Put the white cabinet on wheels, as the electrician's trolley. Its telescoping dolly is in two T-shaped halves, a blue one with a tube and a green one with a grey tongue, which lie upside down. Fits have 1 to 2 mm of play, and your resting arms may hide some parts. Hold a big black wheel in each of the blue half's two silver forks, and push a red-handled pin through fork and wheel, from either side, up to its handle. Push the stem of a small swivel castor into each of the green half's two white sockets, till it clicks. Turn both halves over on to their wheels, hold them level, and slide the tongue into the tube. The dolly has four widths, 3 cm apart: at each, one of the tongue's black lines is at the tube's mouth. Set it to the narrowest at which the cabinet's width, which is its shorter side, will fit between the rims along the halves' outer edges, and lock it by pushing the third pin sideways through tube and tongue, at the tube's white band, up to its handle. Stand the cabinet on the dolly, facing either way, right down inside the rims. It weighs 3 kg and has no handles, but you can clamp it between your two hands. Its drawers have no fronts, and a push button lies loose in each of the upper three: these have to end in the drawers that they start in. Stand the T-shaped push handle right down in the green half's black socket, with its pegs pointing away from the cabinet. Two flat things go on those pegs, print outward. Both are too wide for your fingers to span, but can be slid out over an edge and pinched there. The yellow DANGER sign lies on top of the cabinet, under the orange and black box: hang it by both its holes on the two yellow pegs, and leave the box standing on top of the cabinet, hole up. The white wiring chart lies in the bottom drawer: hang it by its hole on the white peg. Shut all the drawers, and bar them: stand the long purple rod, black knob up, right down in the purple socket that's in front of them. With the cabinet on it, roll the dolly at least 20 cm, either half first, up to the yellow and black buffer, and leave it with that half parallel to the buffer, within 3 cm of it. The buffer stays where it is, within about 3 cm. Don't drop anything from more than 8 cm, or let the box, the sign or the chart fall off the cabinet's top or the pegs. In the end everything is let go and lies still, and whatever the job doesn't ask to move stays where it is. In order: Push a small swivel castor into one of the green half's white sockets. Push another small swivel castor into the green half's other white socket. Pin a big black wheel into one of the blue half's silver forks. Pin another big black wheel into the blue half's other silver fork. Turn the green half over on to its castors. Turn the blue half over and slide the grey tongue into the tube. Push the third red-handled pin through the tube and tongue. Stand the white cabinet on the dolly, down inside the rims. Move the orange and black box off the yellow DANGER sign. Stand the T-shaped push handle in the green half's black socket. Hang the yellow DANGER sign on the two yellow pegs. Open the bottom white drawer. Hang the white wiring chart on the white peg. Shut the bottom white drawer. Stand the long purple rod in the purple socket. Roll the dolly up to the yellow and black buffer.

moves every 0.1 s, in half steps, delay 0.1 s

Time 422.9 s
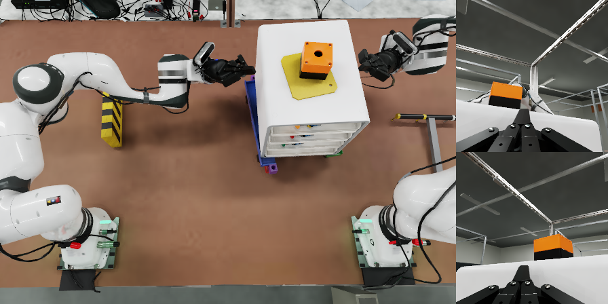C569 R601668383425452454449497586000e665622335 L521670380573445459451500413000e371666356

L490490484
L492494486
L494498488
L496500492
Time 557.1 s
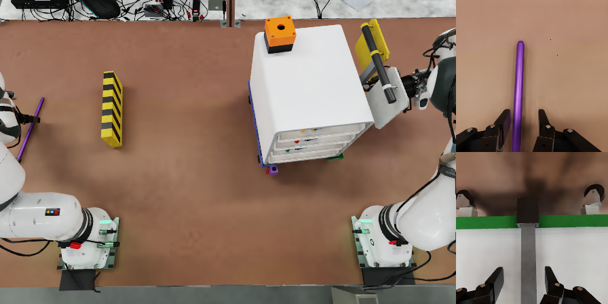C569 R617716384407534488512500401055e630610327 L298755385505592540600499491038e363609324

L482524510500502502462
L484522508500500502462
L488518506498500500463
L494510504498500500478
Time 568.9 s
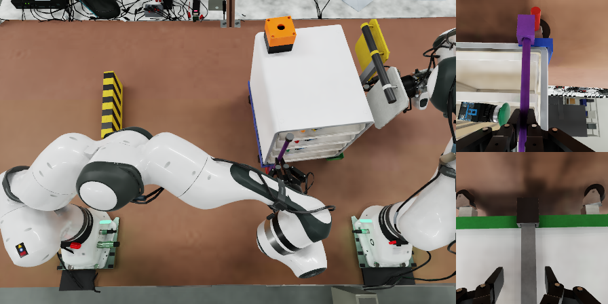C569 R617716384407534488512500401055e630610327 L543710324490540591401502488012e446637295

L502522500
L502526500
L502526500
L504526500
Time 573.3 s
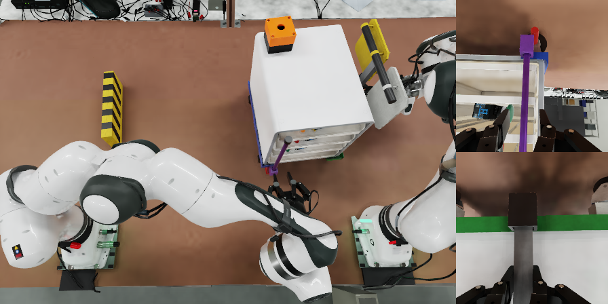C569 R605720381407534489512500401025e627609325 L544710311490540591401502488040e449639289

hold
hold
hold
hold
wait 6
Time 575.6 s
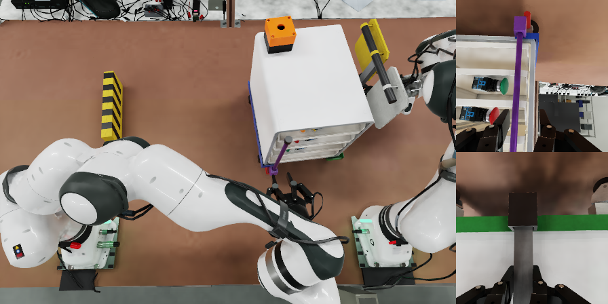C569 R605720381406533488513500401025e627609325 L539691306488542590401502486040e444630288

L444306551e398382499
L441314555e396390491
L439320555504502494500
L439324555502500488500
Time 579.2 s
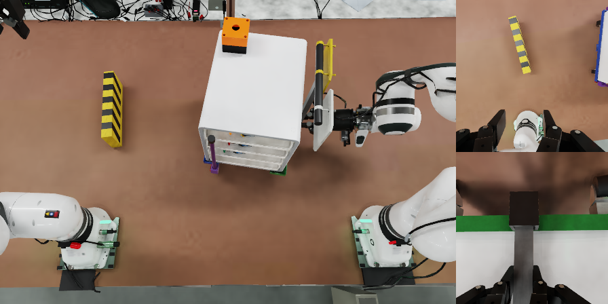C569 R562720364407533514485500401025e633594297 L393607353499600501599501490050e377594254

R418502497500512498490 L350632473500478498500
R418502503500510498490 L344632471504488502500
R418502509500508498490 L350624471506494504500
R418502513 L360614471506496506500
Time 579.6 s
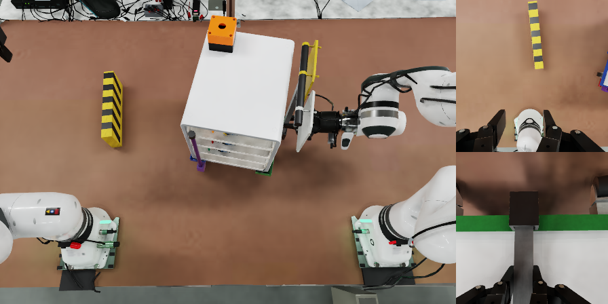C569 R550720363407534517482500402025e629595296 L372625352503600497600497501050e376597246

R426502515 L382594473506498506500
R434502515 L400578477506500508500
R454502514 L422556481506500508500
R472502510 L436542485506500508500
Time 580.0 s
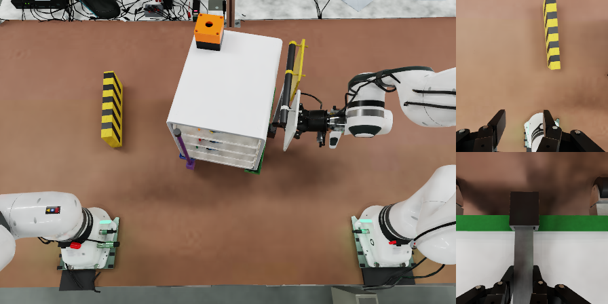C569 R541720365408534517482501402025e624596297 L356638350503600498600497502050e375599240

R486502506496506500490 L448528488504500508500
R492502504496506500490 L454520490504500508500
R494502502496506500490 L458516490504498508500
R494502502496506500490 L458514492504498508500
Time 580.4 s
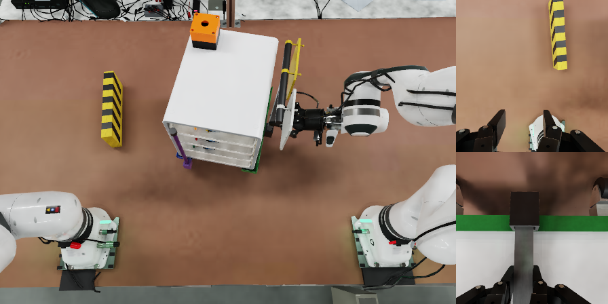C569 R539720366407534517482501402025e622596297 L351641350503600498600497502050e374599239

R496502500498506500490 L458514492504498508500e492510482
L456516492504500506500e490508484
L464514492504500506500
R502502498 L472512492504500506500
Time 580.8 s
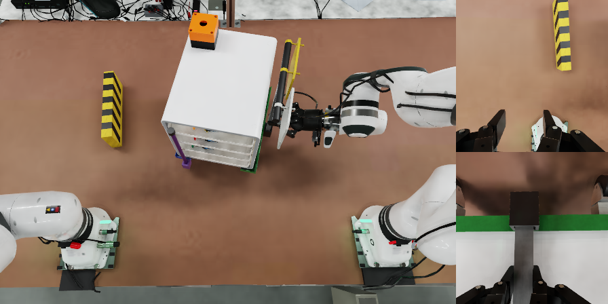C569 R538720366408534519480501402025e622596297 L347642349503600499600497503050e374599239

R504502498 L480510494502500508500
R504502498 L484510494502500508500
R504502498 L484508494502500508500
R504502498 L484508494502500508500
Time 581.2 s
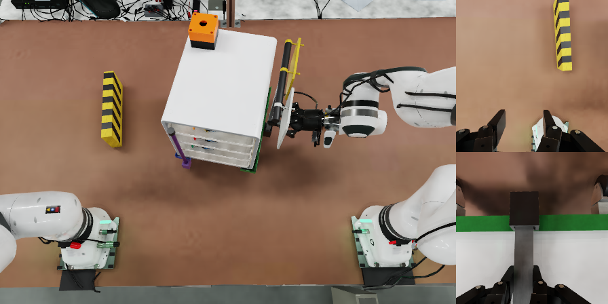C569 R538720366408534519480501402025e622596297 L346643349503600499600497503050e374599239

R504502498 L488508494502500506500
R504502498 L494506494
R504502498 L498502494
R504502498 L500500496
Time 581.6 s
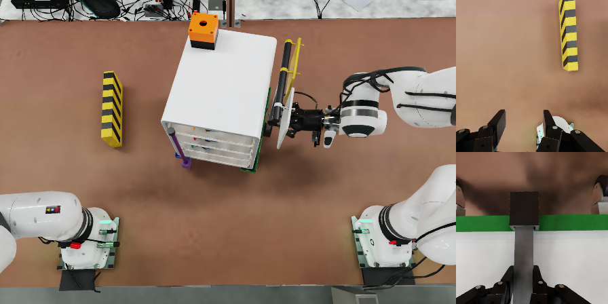C569 R538720366408534519480501402025e622596297 L344644349500600499600500502050e374600238

R504502498
R504502498
R504502498
R504502498
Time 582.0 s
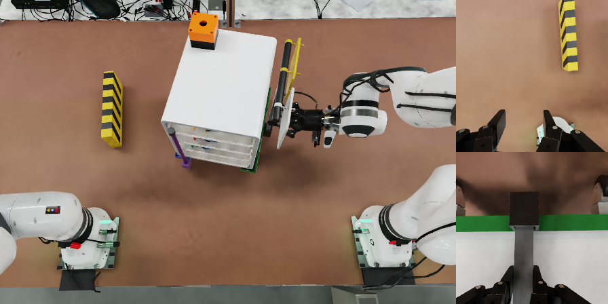C569 R538720366408534519480501402025e622596297 L344644348500600500600500502050e373600237

R504502498
R488500500498498500490
R474500504
R452500510
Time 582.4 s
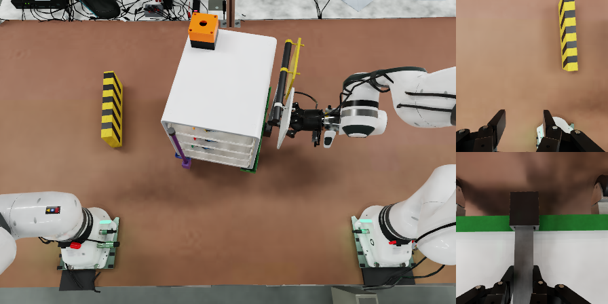C569 R538720366408534519480501402025e622596297 L344644348500600500600500503050e373600237

R430500513500496500490
R406500523
R386500529500492502490
R376500537500490502490
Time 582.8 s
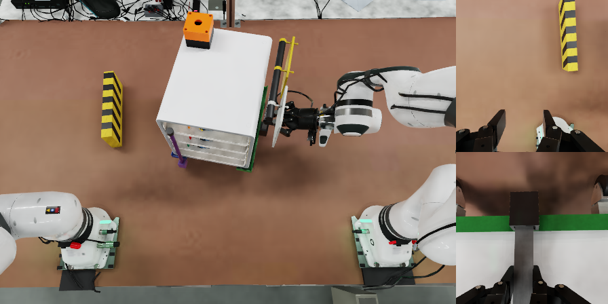C569 R533720367408535519480500402025e618597297 L344644348500600500600500503050e373600237

R372500543500488502490
R402500537500492502490
R406500541500490502490
R410502545500490502490
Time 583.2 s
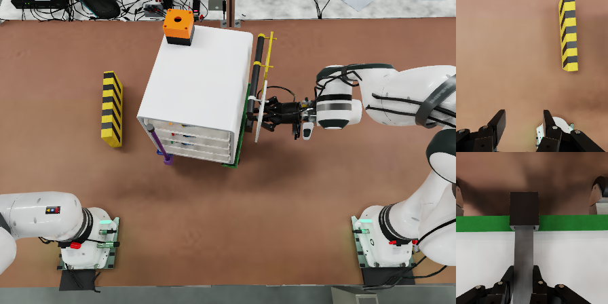C569 R519720371407535514485500401025e609601299 L344644348500600500600500503050e373600237

R430502537500492502490
R426502545500488502490
R420502551500484502490
R436502543500486502490
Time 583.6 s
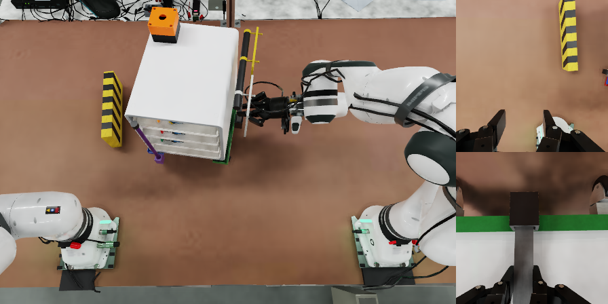C569 R509720376407535511488500401025e602605302 L344644348500600500600500503050e373600237

R428502549500482502490
R424502553500480502490
R440502543500482502490
R436502549500482502490
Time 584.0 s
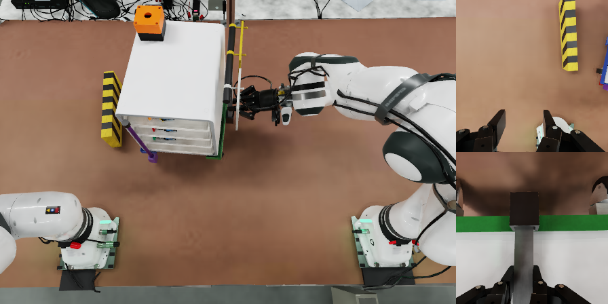C569 R500720381407535505494500400025e596610305 L344644349500600500600500503050e373600237

R438502549500480502490
R444502545500480502490
R446502546500482502490
R452502542500484504490
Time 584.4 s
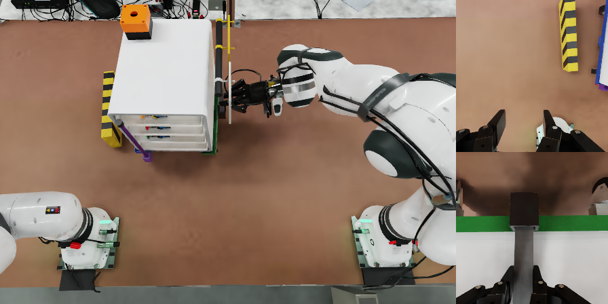C569 R492720386406535499502500400025e591616308 L344644349500600500600500503050e373600237

R460502536500484502490e486542546
R466502532500486502490
R474502526500488502490
R478502524500490502490
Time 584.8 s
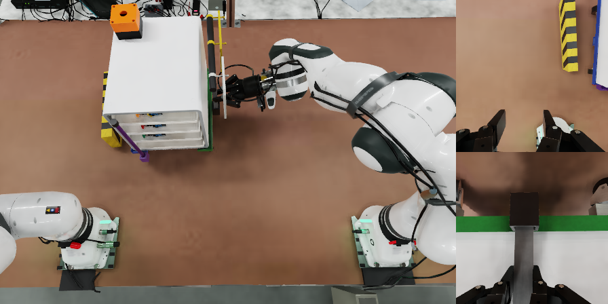C569 R487720390406535494507500400025e588620312 L344644349500600500600500503050e373600237

R482502522500490502490
R482502520500488502490
R482502520498488502490
R484502518498490502490
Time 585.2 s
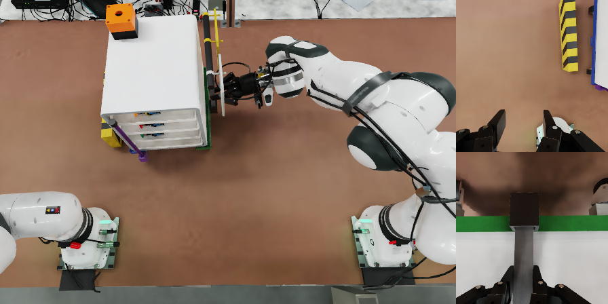C569 R484720392406534491509500400025e587623314 L344644349500600500600500503050e373600237

R488502516498492500490
R492502512500494500490
R496502510500494500490
R498502508500494500490
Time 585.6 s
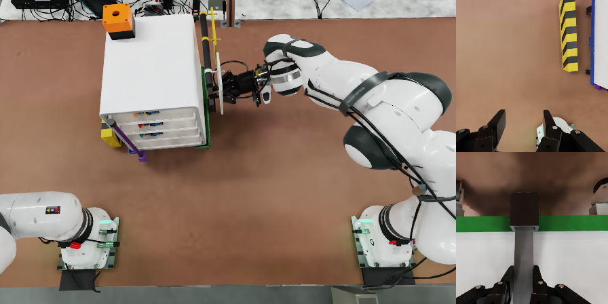C569 R483720393407534490511500401025e586624315 L344644349500600500600500503050e373600237

R498502508
R498502508
R500502506
R502502504
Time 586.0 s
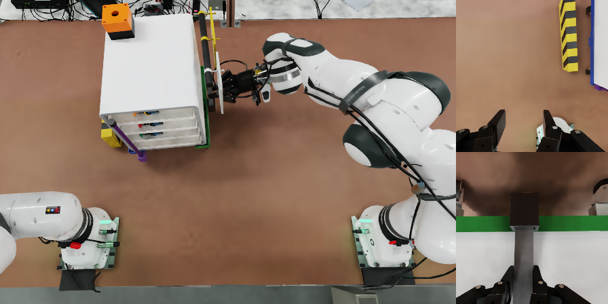C569 R482720394407535489512500401025e586625316 L344644349500600500600500503050e373600237

R502502504
R502502502
R502502502
R492500502498500502490
R480500502498502502490
R464500502
R452500502
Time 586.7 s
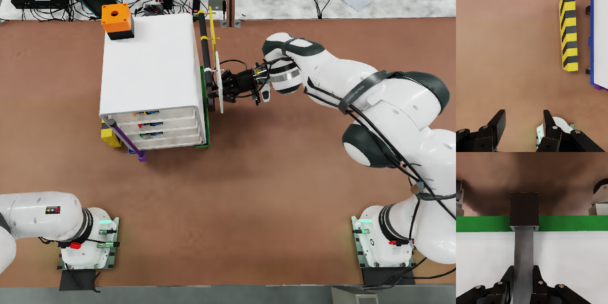C569 R482720394407535488512500401025e586626316 L344644349500600500600500503050e373600237

R452500498
R450500494498500502490
R450500490
R450500486
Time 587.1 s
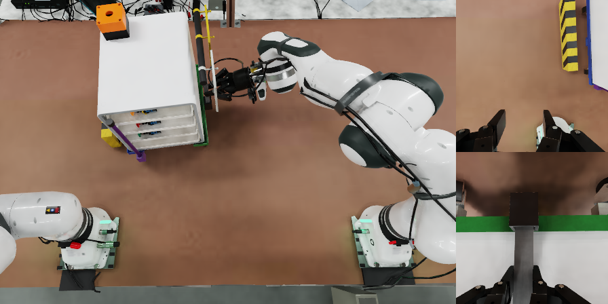C569 R478720396407535489512501401025e585627317 L344644349500600500600500503050e373600237

R450500482496498504490
R456500478
R456500476496496504490
R454500474496496504490
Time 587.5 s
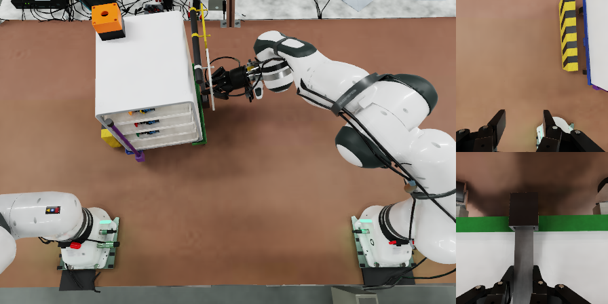C569 R476720397407536490512502401025e584629317 L344644349500600500600500503050e373600237

R452500472496496504490
R454500472496496504490
R458500470496498504490
R462500470496498504490
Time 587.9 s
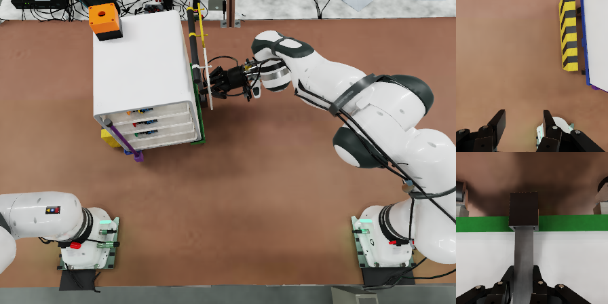C569 R474720398407535489512502401025e583631318 L344644349500600500600500503050e373600237

R466500468
R468500468496498502490
R468500468496498502490
R470500468496498502490
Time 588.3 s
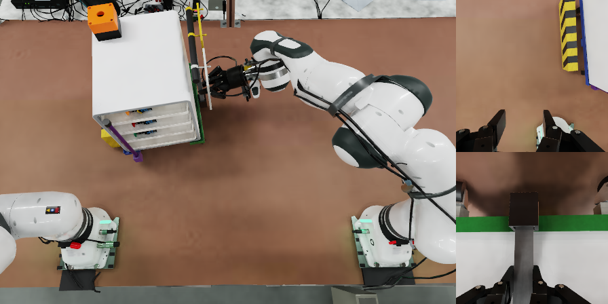C569 R473720398407535489512502401025e583631318 L344644349500600500600500503050e373600237

R470500470496498504490
R474500470496498504490
R476500472496498504490
R478500472496498504490
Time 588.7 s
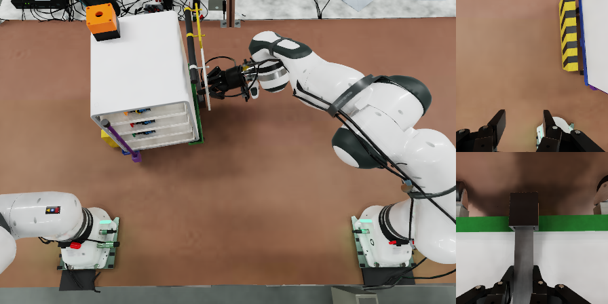C569 R472720397407535489512502401025e583631318 L344644349500600500600500503050e373600237

R480500472494498502490
R480500472494498502490
R480500472496498502490
R480500472496498502490
R482500474496498502490
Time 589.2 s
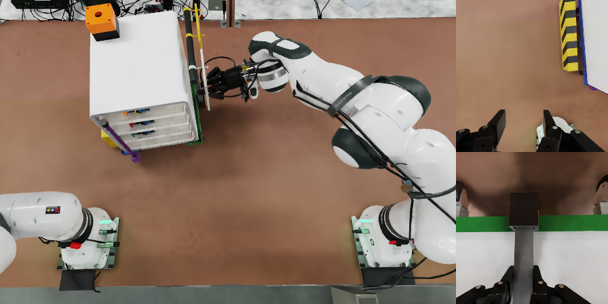C569 R472720397407535489512502401025e583631318 L344644349500600500600500503050e373600237

R484500474496498502490
R486500476496496502490
R486500476496496502490
R488500476496496502490
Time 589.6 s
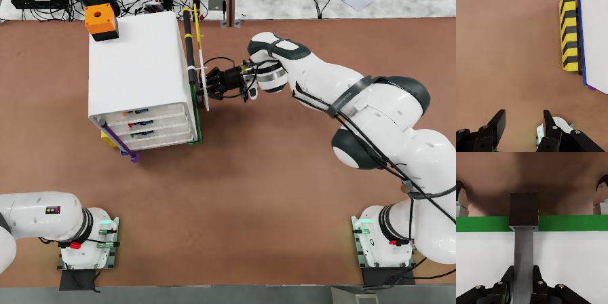C569 R471720397407535489512502401025e582631317 L344644349500600500600500503050e373600237

R488500478496498502490
R490500478496498502490
R490500478496498502490
R490500474496498502490
R490500470496498502490
R490500466496498502490
R492500462496498502490
R492500462496498502490
R494500462496496502490
R494500464496496502490
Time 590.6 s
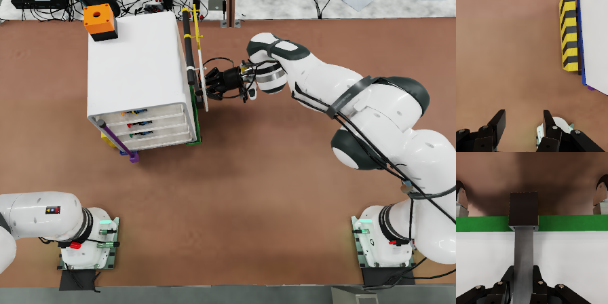C569 R470720396407535490512502401025e582632317 L344644349500600500600500503050e373600237

R496500466496496502490
R498500466496496502490
R498500468496496502490
R498500468496496502490
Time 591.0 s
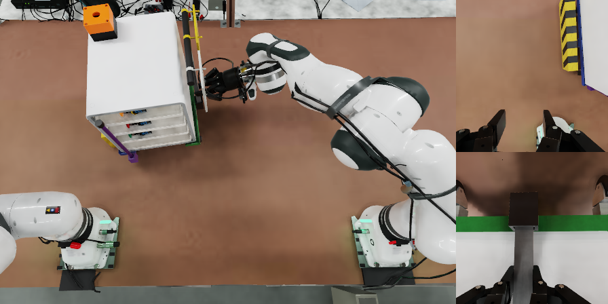C569 R470720396407535489512502401025e582632317 L344644349500600500600500503050e373600237

R498500468496496502490
R498500468496496502490
R498500468496496502490
R498500468496496502490
R498500468496496502490
R500500470
R500500470
R500500484498498502490
R500500500500500500490
R500500500500500500531
R498500500500500500531
R498500500500500500531
R500498502500500500521
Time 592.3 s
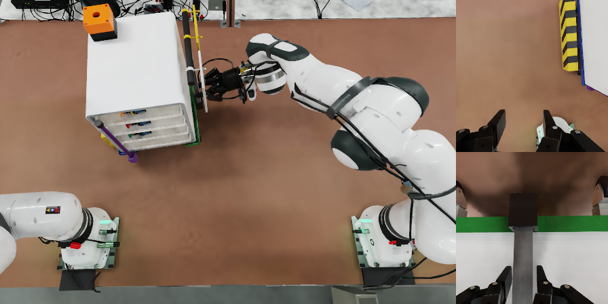C569 R470721395407535489512502401041e582632317 L344644349500600500600500503050e373600237

R500492504500500502507
R500488506
R500486506
R502488506
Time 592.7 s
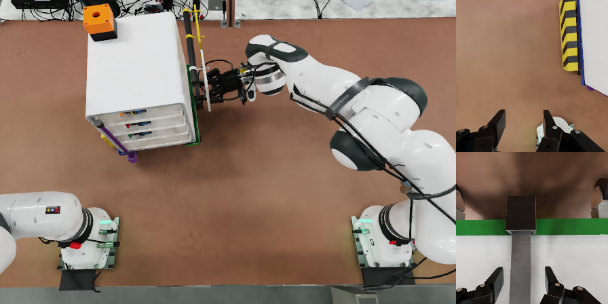C569 R469721395407536489512502401056e581632317 L344644349500600500600500503050e373600237

R502492504
R504494504
R504496502
R502496500
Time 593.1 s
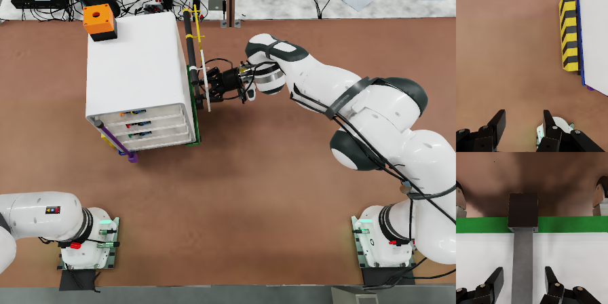C569 R469721396407535489512502401056e582632317 L344644349500600500600500503050e373600237

R532496504
R560496507
R598496511
R624492509
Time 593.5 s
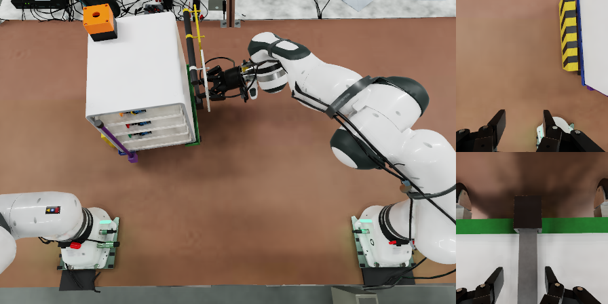C569 R473721398407535490512501401056e583632318 L344644349500600500600500503050e373600237

R648460503
R660428497
R646412487
R626408479e590400475
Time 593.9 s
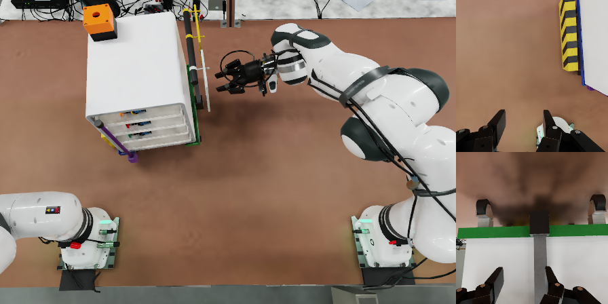C569 R492718405407534491510500401056e589626320 L344644349500600500600500503050e373600237

R592430469e574420475
R568452463502494498500
R546474460502494498500
R532486462502494498500
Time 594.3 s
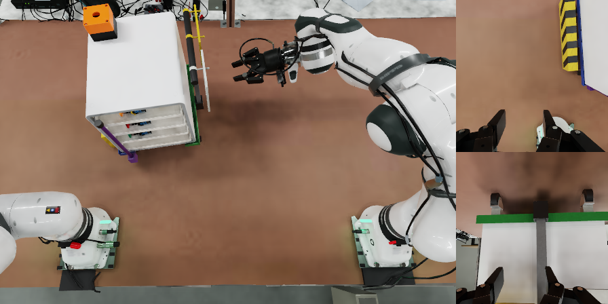C569 R505706407406534492509501400056e598617318 L344644349500600500600500503050e373600237

R522496466502494498500
R518498468504494498500
R516498470504494498500
R514496470504494498500
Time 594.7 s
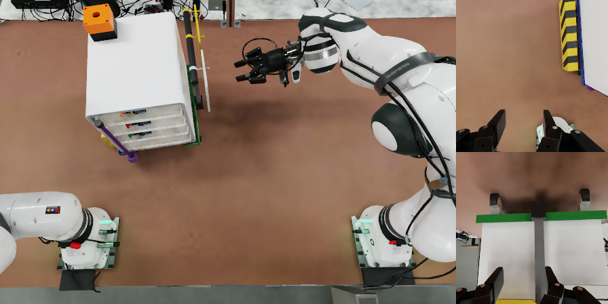C569 R507706406406534492509500400056e599615317 L344644349500600500600500503050e373600237

R514496470504494498500
R514496472504494498500
R512494474504494498500
R508494480
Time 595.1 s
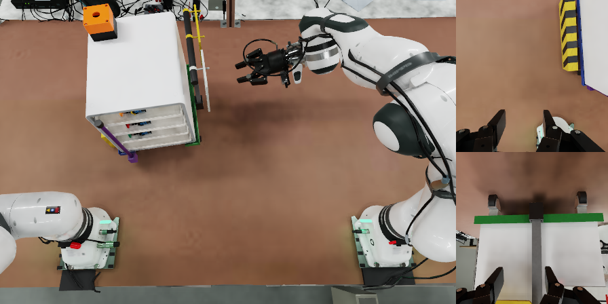C569 R508706404407535490511501401056e600614317 L344644349500600500600500503050e373600237

R502494488
R500500496
R498504504
R500506506
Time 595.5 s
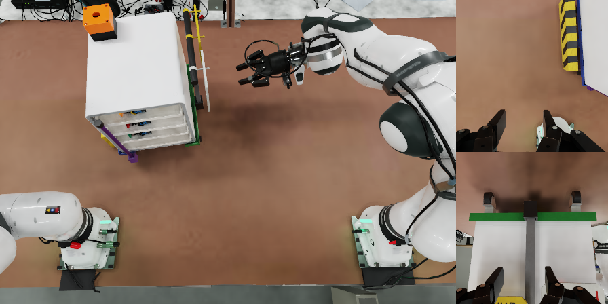C569 R509704401407535489513502401056e602612316 L344644349500600500600500503050e373600237

R500506508
R498506508
R498506506
R496506506
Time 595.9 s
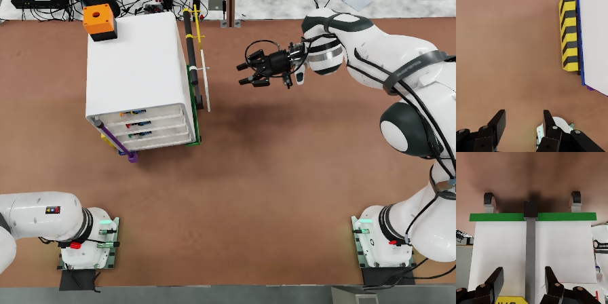C569 R509704402407535489512502401056e602612316 L344644349500600500600500503050e373600237

R496506506
R496504506
R496504506
R496504506
R496504504
R496504504
R496504504
R498504504
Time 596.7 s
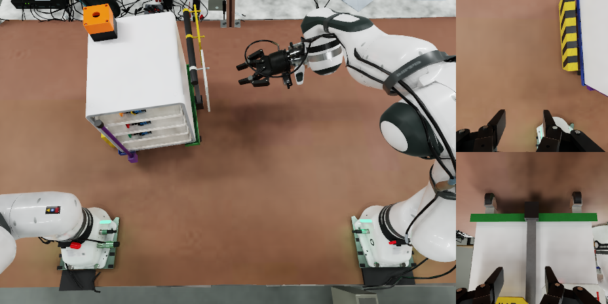C569 R509705402407535489512503401056e602612316 L344644349500600500600500503050e373600237

R498504502
hold
hold
hold
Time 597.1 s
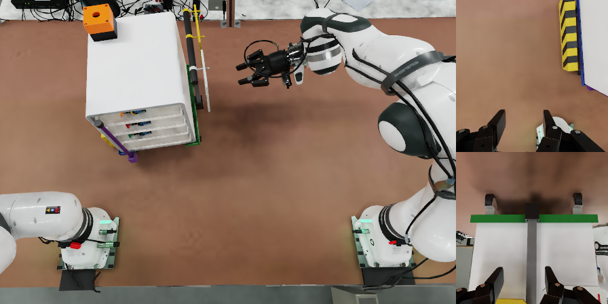C569 R509705402407535489512503401056e601613316 L344644349500600500600500503050e373600237

hold
hold
hold
hold
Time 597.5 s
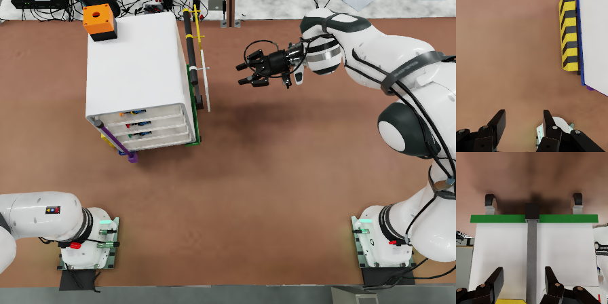C569 R509705402407535489512503401056e601613316 L344644349500600500600500503050e373600237

hold
hold
hold
hold
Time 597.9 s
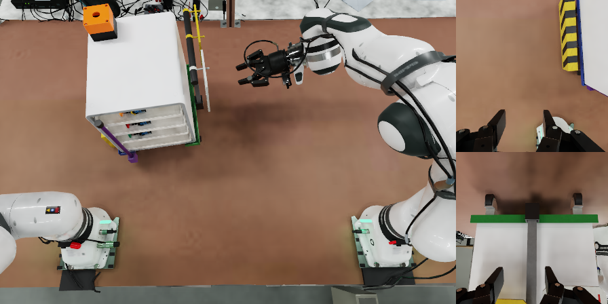C569 R509705402407535489512503401056e601613316 L344644349500600500600500503050e373600237

hold
hold
hold
hold
